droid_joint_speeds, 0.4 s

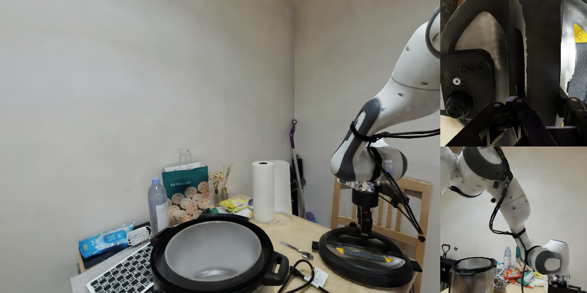R joints -14 31 -18 -121 20 147 -74, 477 -309 92, -2 2 -100, -46 89 3, 35. Camera 201 468 535, 81 -57 -16, -58 -81 -5

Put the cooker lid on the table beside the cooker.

[-0.01, 0.03, 0.02, 0.00, 0.01, 0.03, -0.01, 1.00]
